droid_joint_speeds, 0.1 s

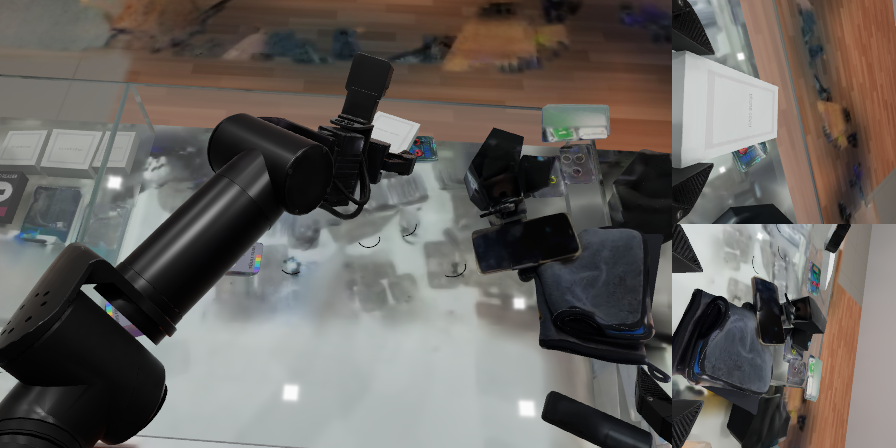R joints 22 -9 -30 -154 9 67 52, 372 -344 177, 79 18 -58, 25 -97 3, 103. L joints -66 7 -57 -53 67 45 25, 705 1 98, 65 -21 -73, -31 -95 0, 92. Camera 164 27 804, 49 3 -87, 7 -100 0

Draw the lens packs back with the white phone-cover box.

[0.00, 0.00, 0.00, 0.00, 0.00, 0.00, 0.00, 0.00, 0.13, 0.45, -0.01, -0.85, 0.72, 0.35, 0.69, 0.51]
